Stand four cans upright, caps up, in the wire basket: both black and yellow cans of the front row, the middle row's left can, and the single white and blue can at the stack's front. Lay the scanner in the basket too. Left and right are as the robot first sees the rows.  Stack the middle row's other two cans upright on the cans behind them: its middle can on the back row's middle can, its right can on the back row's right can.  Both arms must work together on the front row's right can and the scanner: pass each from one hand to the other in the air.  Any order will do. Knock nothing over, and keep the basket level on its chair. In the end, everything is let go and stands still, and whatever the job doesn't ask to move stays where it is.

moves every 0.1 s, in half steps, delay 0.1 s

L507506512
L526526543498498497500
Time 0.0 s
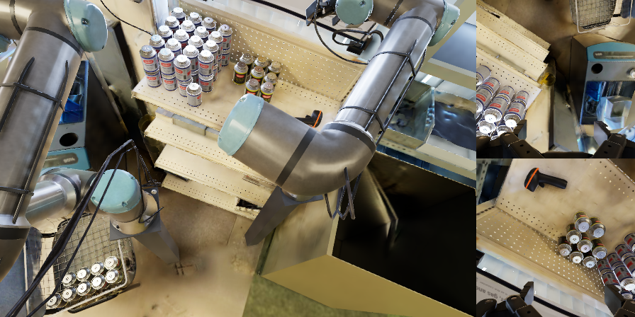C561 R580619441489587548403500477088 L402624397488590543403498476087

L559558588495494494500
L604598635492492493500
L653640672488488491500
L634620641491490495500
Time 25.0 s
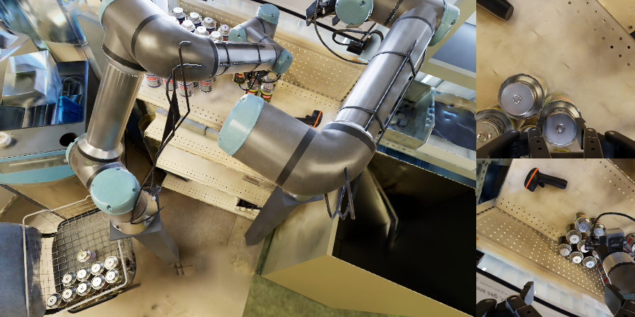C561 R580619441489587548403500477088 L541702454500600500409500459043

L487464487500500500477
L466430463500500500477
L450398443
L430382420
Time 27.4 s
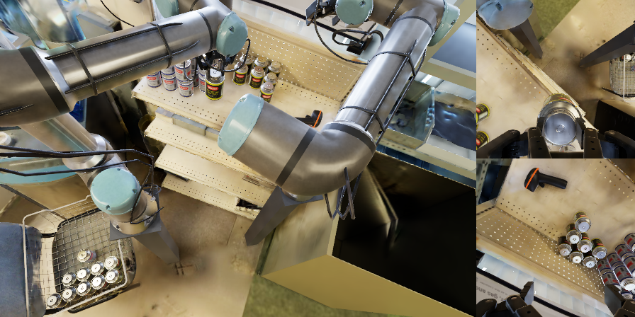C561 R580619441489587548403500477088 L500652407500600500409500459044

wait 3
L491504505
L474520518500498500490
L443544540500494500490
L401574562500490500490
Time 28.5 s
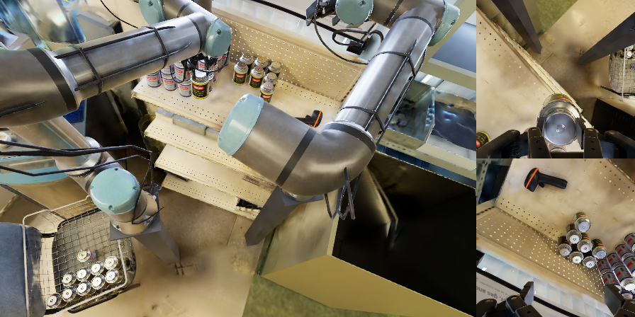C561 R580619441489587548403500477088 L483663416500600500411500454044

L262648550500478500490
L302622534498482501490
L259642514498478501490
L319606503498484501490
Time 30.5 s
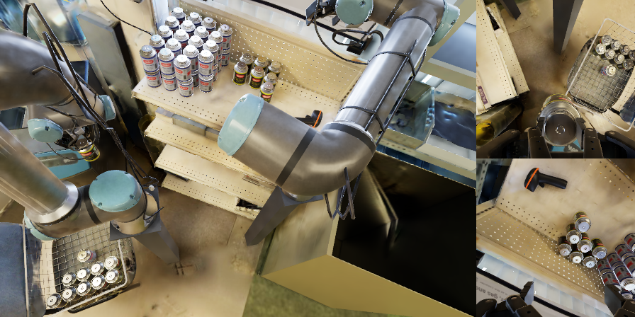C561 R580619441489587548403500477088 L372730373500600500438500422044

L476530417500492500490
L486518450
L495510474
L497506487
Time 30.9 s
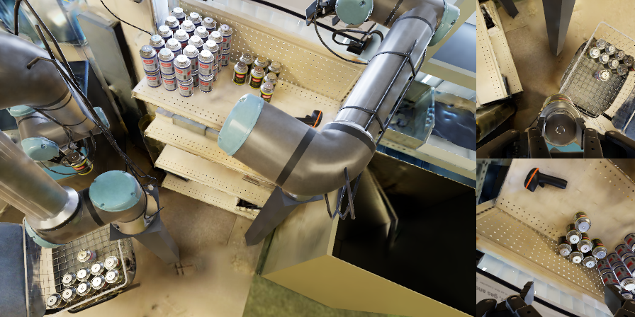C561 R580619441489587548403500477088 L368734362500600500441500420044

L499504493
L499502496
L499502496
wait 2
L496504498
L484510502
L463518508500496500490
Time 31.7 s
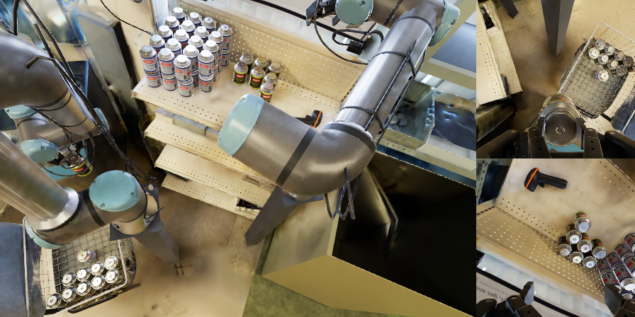C561 R580619441489587548403500477088 L368734360500600500441500419044

L436532515
L408548516500492500490
L380570513500490500490
L354592506500488500490
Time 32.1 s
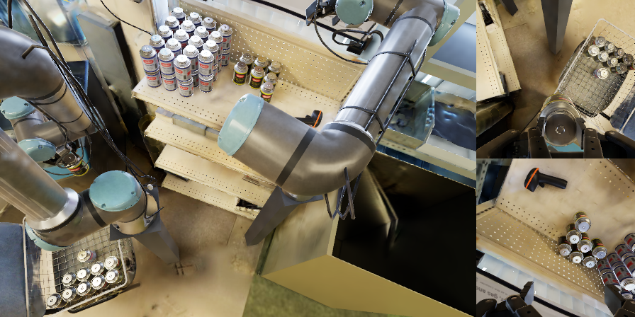C561 R580619441489587548403500477088 L361738362500600500442500418044

L331620493500486500490
L314648474500484500490
L304678448500482500490
L346646450500486500490
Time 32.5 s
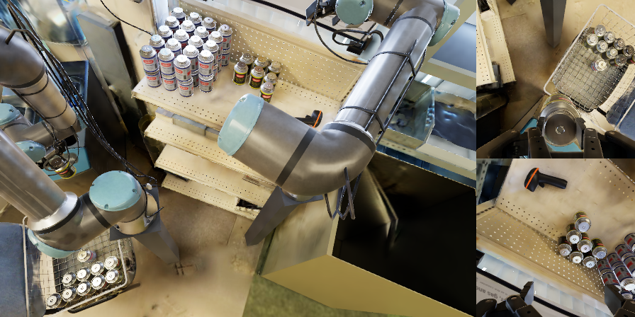C561 R580619441489587548403500477088 L339753361500600500448500415044

L348670426500486500490
L351696398500486500490
L385660412500488500490
L386692384500486500490
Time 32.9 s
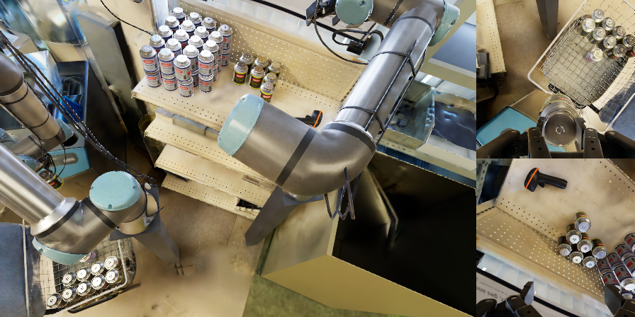C561 R580619441489587548403500477088 L323771354500600500452500412044

L393720355500486500490
L419680378500488500490
L430710349500488500490
L449734326500486500490
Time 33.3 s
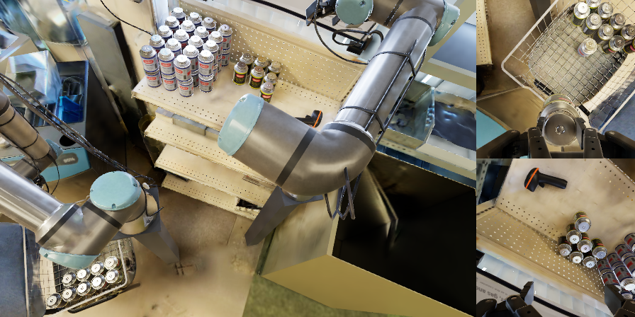C561 R580619441489587548403500477088 L310794339500600500457500410044

L466690356500488500490
L484712334500488500490
L508724323500486500490
L513680358500490500490
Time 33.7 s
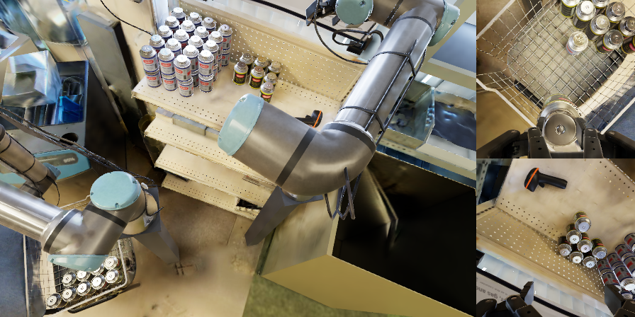C561 R580619441489587548403500477088 L304819321500600500462500407044

L532694347500488500490
L551696345500488500490
L546654377500492500490
L562658375500490500490
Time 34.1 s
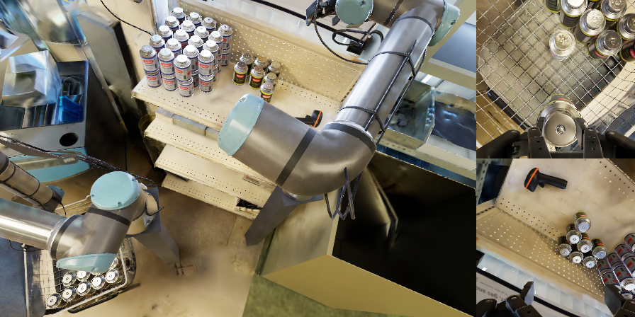C561 R580619441489587548403500477088 L307842302500600500467500406044

L570650381500492500490
L576644389500492500490
L573628402500492500490
L560598427
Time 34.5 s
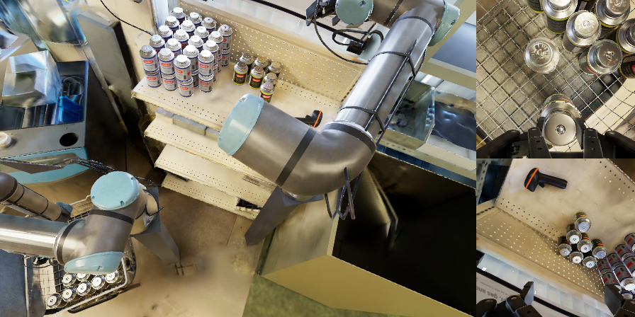C561 R580619441489587548403500477088 L316862286500600500470500404044

L541564452
L526538472
L514520486
L508510494
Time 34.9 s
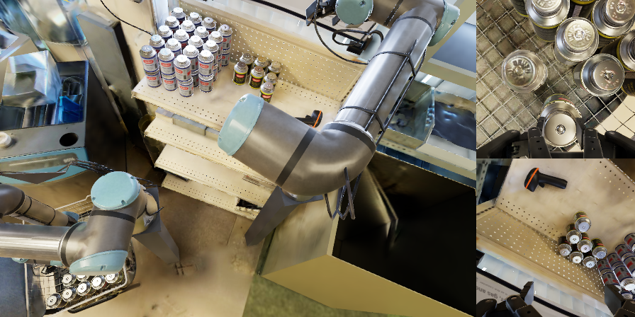C561 R580619441489587548403500477088 L320869281500600500472500404044

L503504498
hold
hold
hold
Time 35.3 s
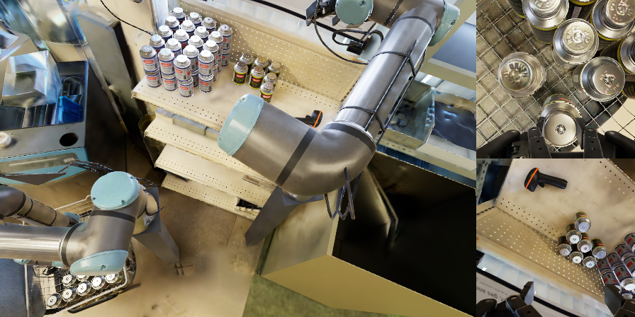C561 R580619441489587548403500477088 L321871280500600500472500404044

L500498500500500500514
L500498500500500500514
L501474504500500500514
L502448506500500500514
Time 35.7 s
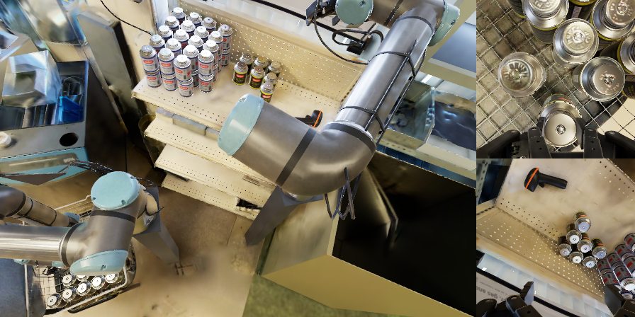C561 R580619441489587548403500477088 L321870280500600500472500404044

L507406525500500500513
L513370543
L524350565
L533338584
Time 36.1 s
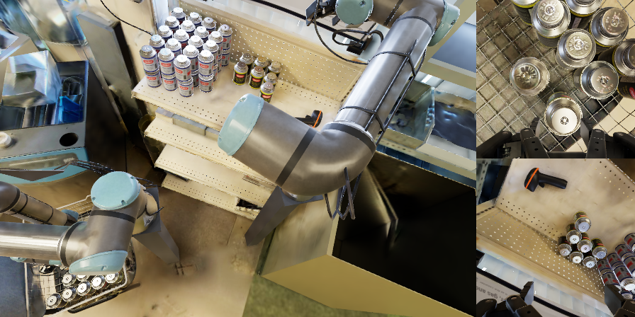C561 R580619441489587548403500477088 L322859283501600500472500404057

L529374569
L536378581500502500500
L542378592500504500500
L550372608
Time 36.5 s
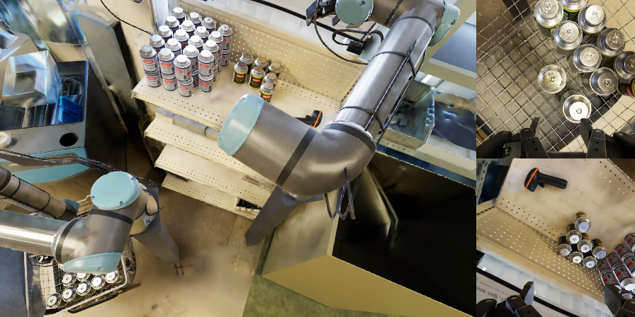C561 R580619441489587548403500477088 L326845291501600500472500404057

L557366621500504500500
L544396595
L548398600500504500500
L552398604
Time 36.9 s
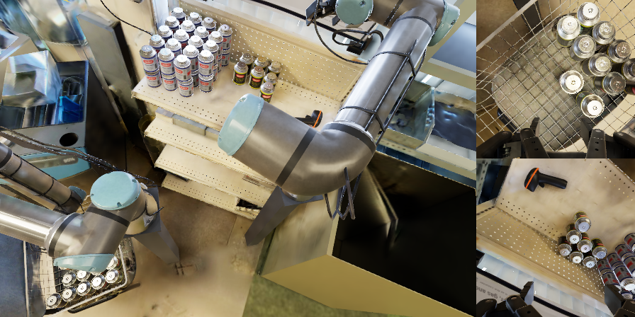C561 R580619441489587548403500477088 L332830304501600500471500404057

L560390618500504500500
L567382630
L553408603
L559406607501504502500
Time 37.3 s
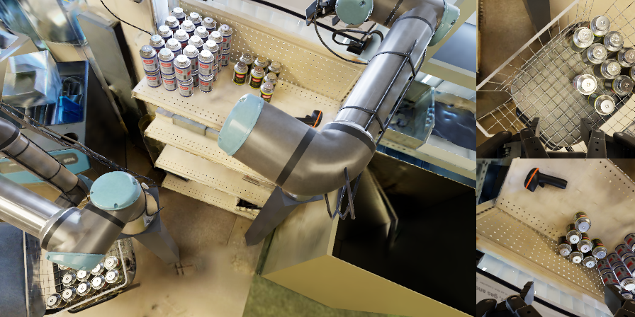C561 R580619441489587548403500477088 L339817318501600500469500405057

L563406609
L574396620
L583390628500504500500
L566414600
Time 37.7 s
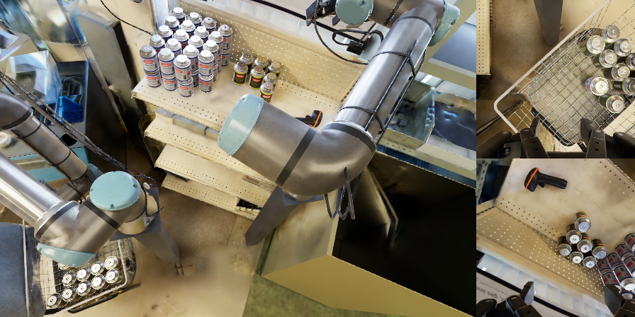C561 R580619441489587548403500477088 L346806331500600500468500405057

L572412601
L578410602500504500500
L589402610
L600394617
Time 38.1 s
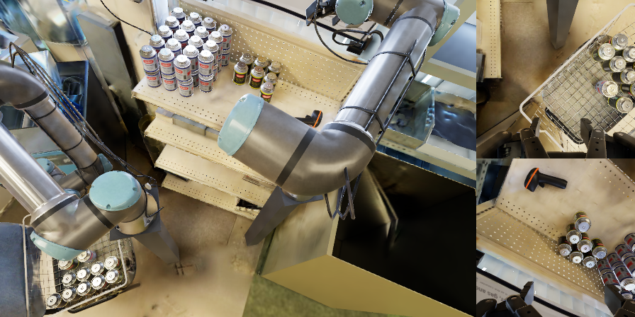C561 R580619441489587548403500477088 L356794345500600500467500406057

L582416591
L586414590500504500500
L592412591
L604402596
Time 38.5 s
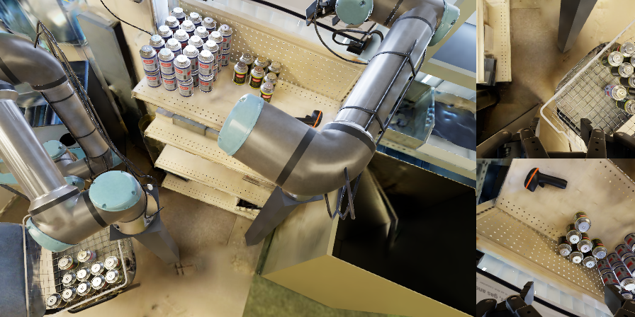C561 R580619441489587548403500477088 L366783357500600500465500406057

L615394603500504500500
L590418579
L596414577
L602412578500504500500
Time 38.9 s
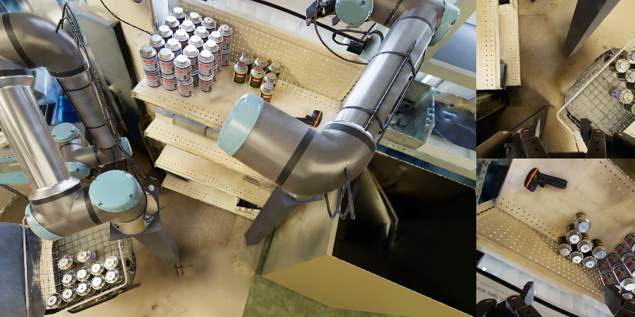C561 R580619441489587548403500477088 L377772368500600500464500407057

L616402582
L628392585500504500500
L602416565
L607412561500504500500
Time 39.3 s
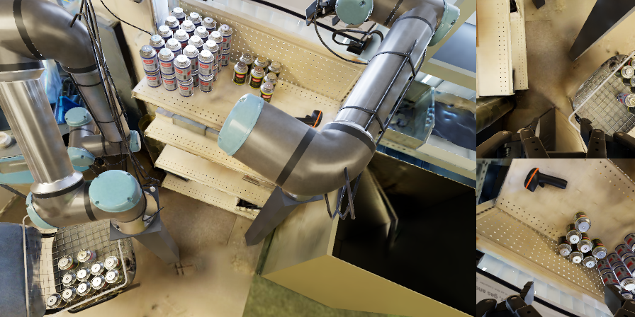C561 R580619441489587548403500477088 L392760379500600500463500407057

L613408559
L625398559500504500500
L638390559
L609414544
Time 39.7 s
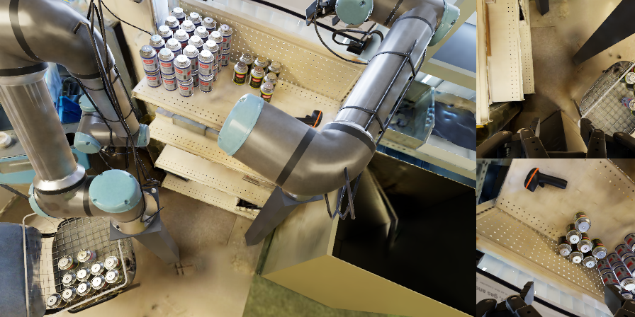C561 R580619441489587548403500477088 L405749386500600500462500408057

L613412540500504500500
L621406540
L633396540
L645388539500504500500
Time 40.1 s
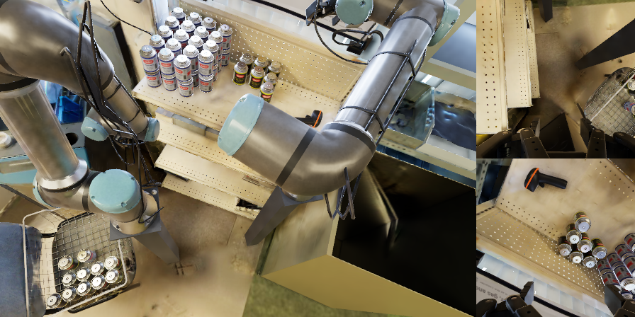C561 R580619441489587548403500477088 L418739391500600500460500408057

L615412526
L620410523
L624406519500504500500
L639396518
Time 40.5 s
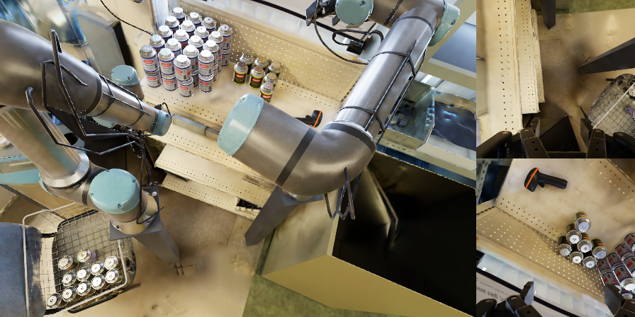C561 R580619441489587548403500477088 L435726395500600500459500409057

L650388516500504500500
L617412510
L622408506
L625406503500504500500
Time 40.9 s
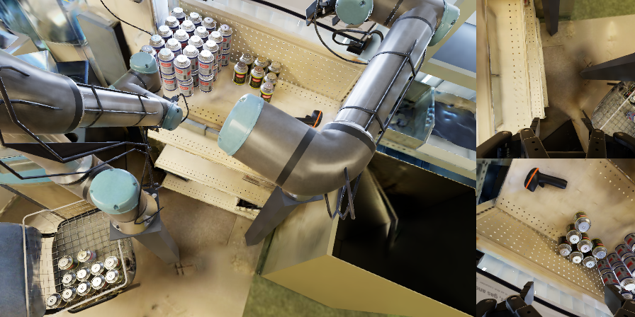C561 R580619441489587548403500477088 L449716397500600500458500409057

L635400500
L646394497
L612418496
L578442495
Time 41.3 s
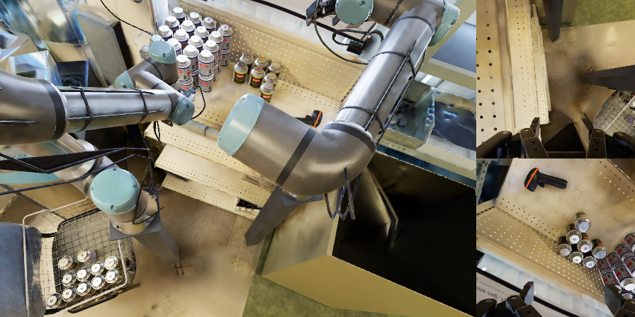C561 R580619441489587548403500477088 L465704398500600500457500410057

L545466495
L523482497
L512492499
L504496499
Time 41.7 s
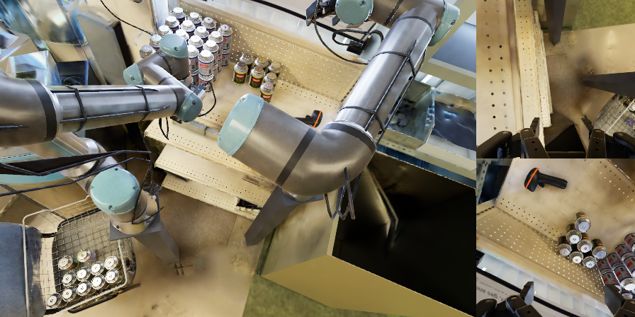C561 R580619441489587548403500477088 L472699397500600500457500410057

hold
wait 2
L505496506
L517488522
L534478547
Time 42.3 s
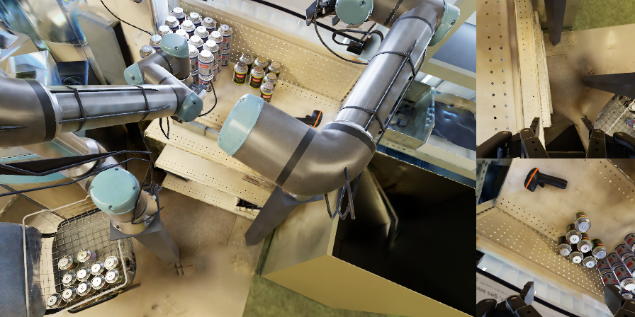C561 R580619441489587548403500477088 L472698397500600500457500410057

L558466577
L580456608
L602448639
L618446666
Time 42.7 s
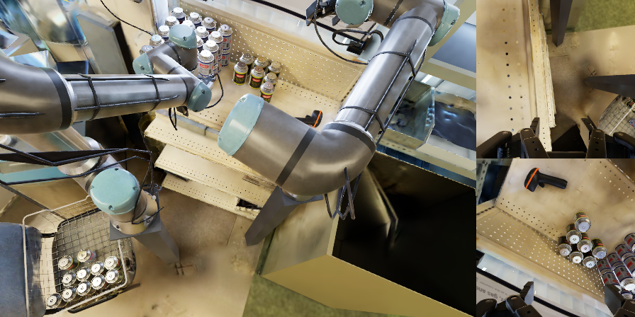C561 R580619441489587548403500477088 L479694405500600500456500410057

L632448686
L640456703
L644466712
L644480718
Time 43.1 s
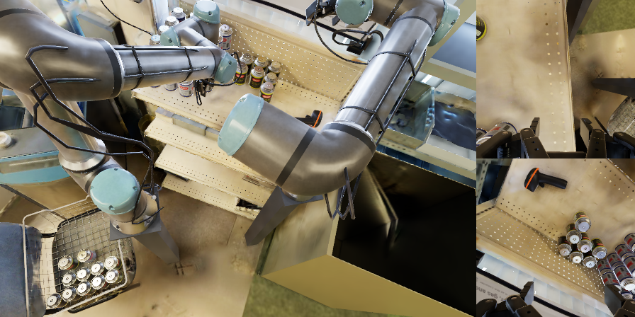C561 R580619441489587548403500477088 L494688427500600500456500410057

L640494716
L632508709
L619520696
L606530679
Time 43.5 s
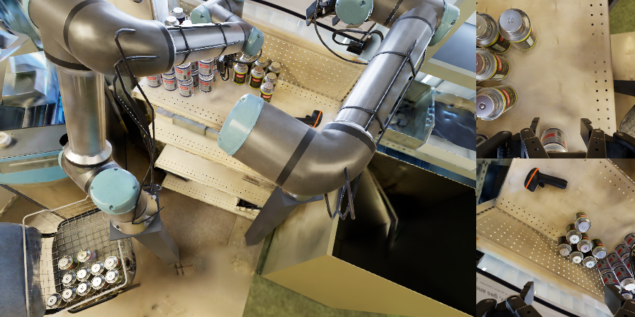C561 R580619441489587548403500477088 L514686456500600500456500410057

L589538659
L574540633
L556538606
L539530576
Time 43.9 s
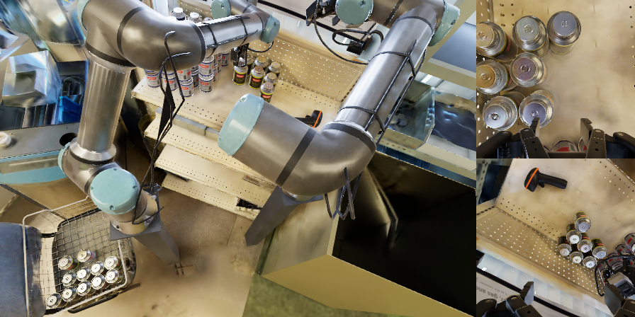C561 R580619441489587548403500477088 L525689474500600500456500410057

L523522548
L511516527
L504510515
L501508507
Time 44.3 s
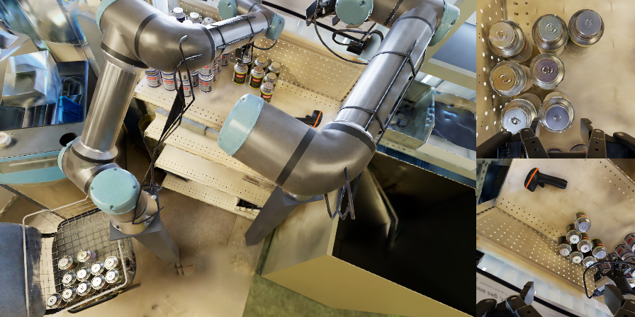C561 R580619441489587548403500477088 L528691479500600500456500410057

L498506504
L497506502
L497506502
L497504502
L498504501
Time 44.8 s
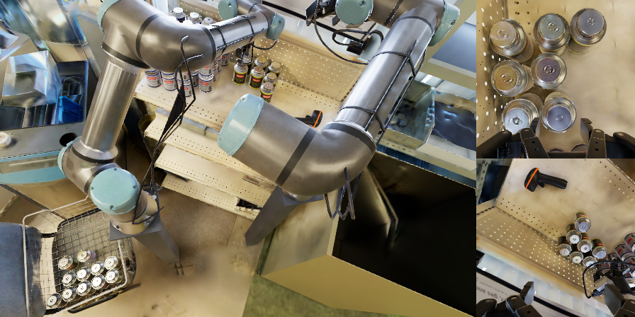C561 R580619441489587548403500477088 L528692480500600500456500410057

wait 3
L500512500
L498524501
L498536501
L497544500
L497548500
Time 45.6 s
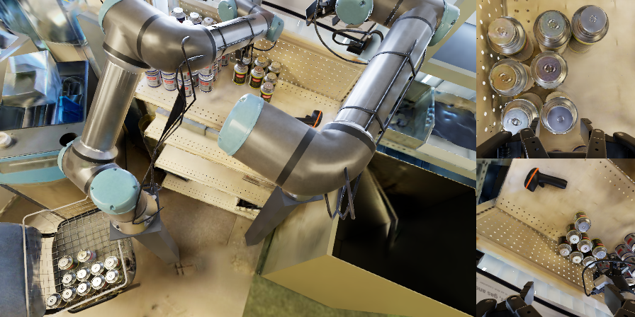C561 R580619441489587548403500477088 L527694480500600500457500410057

L497544500
L497542500
L497540500
L499532498
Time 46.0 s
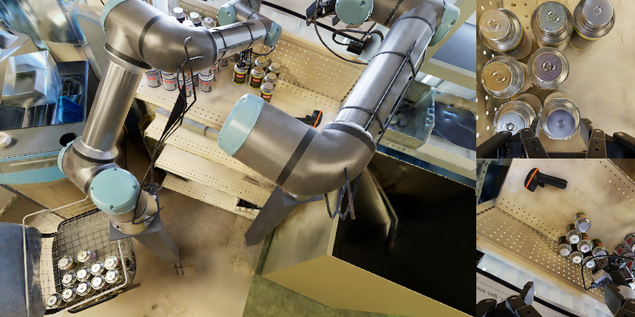C561 R580619441489587548403500477088 L527700480500600500457500410057

L500524500
L500514500500502500494
L500508500500502500494
L499504498500502500491
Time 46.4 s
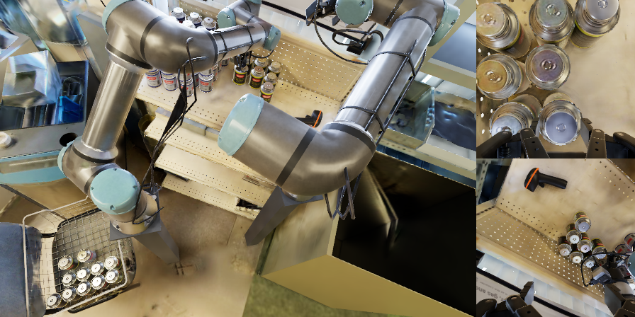C561 R580619441489587548403500477088 L527702480500600500456500410057

L499504498500502500491
L499502498500500500466
L500500500500500500469
L500500500500500500471
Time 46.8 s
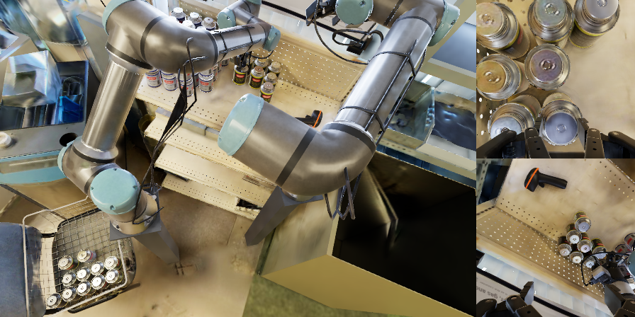C561 R580619441489587548403500477088 L527703480500600500456500410049

L500500500500500500472
L497482492500500500477
L495462484500500500477
L481430454500500500476
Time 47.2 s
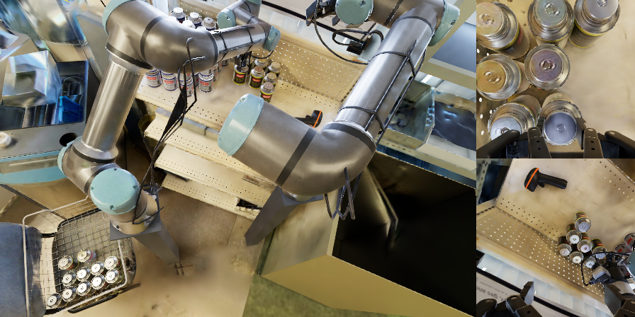C561 R580619441489587548403500477088 L527702480500600500456500410044

L473398427
L464382399
L457374378
L465402400
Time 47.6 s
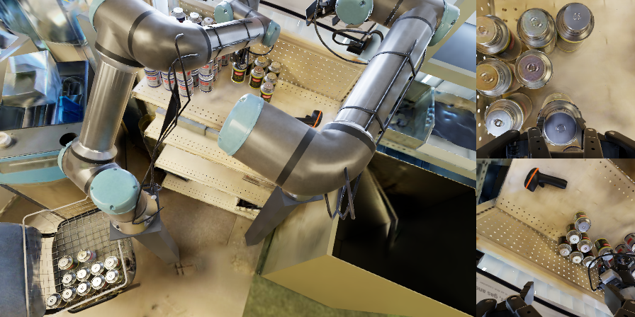C561 R580619441489587548403500477088 L524693473500600500456500410044

L463404394
L459404387
L454396373
L449390362
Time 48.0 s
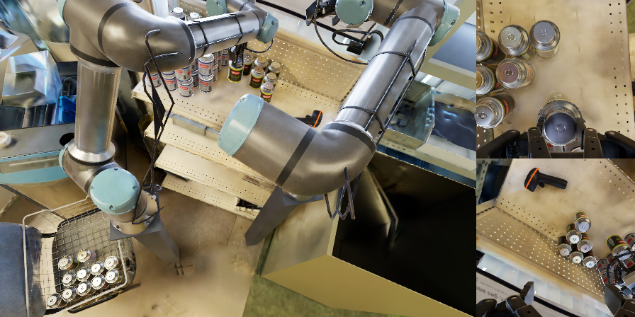C561 R580619441489587548403500477088 L519681460500600500456500410044

L460414391
L459414387
L457412384
L451406370
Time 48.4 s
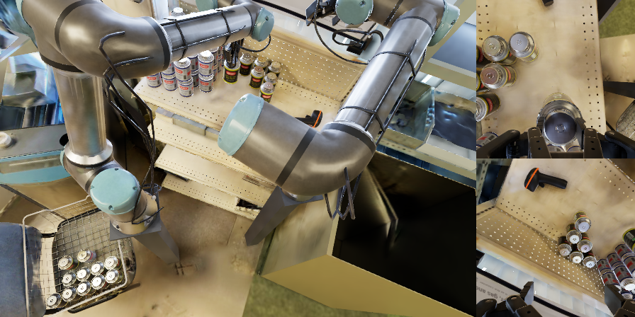C561 R580619441489587548403500477088 L513668444500600500456500410044

L447398358
L458420388
L457420384
L456418379
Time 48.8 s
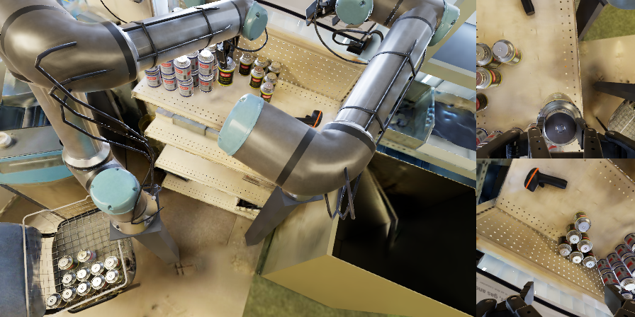C561 R580619441489587548403500477088 L508657429500600500456500410044

L456420382
L458422385
L469442415
L478462443
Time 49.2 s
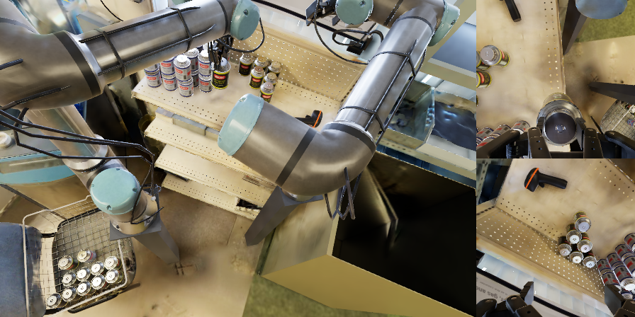C561 R580619441489587548403500477088 L503648415500600500456500410044

L488478469
L495488484
L497494492
L499496496
